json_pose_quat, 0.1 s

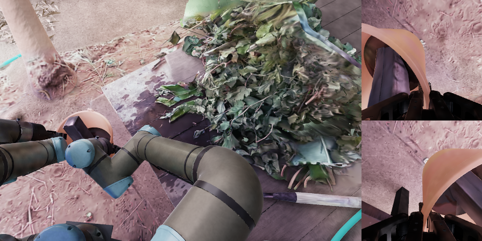R 359 288 27, 44 4 -90, 13 99 10, 6. L 383 482 26, 36 -28 -89, 11 96 -26, 7. Camera 12 14 949, 47 1 -88, 8 -100 3
{"right": {"position": [0.359, 0.288, 0.027], "rotation": [0.223, 0.076, 0.971, 0.036], "gripper": 0.006}, "left": {"position": [0.383, 0.482, 0.026], "rotation": [0.191, 0.029, 0.971, -0.141], "gripper": 0.007}}

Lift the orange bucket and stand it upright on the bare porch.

{"right": {"position": [0.366, 0.279, 0.072], "rotation": [0.223, 0.014, 0.973, 0.062], "gripper": 0.000}, "left": {"position": [0.365, 0.466, 0.067], "rotation": [0.203, -0.028, 0.970, -0.130], "gripper": 0.000}}
